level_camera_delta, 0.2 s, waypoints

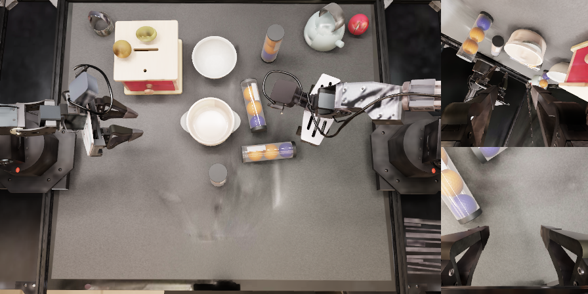R 209 857 225, -7 99 10, 33 -7 94, 63. L -178 772 191, 87 48 12, -33 39 86, 45. Camera 943, 0 98 18, 100 0 0

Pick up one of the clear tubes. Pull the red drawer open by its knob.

R471497471496480493500 L504505513488487511499
